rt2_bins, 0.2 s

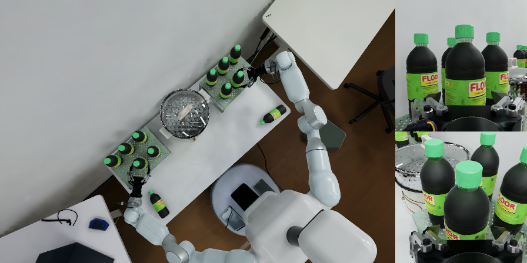R 661 -409 226, 40 71 -58, 87 -50 0, 89. L 670 331 228, 64 -77 0, -77 -64 0, 90. Camera 461 86 1594, 9 -8 -99, -67 -74 0

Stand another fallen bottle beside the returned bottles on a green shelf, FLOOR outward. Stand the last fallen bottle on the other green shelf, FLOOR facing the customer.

0 128 126 129 128 128 128 0 128 129 127 128 129 128 0
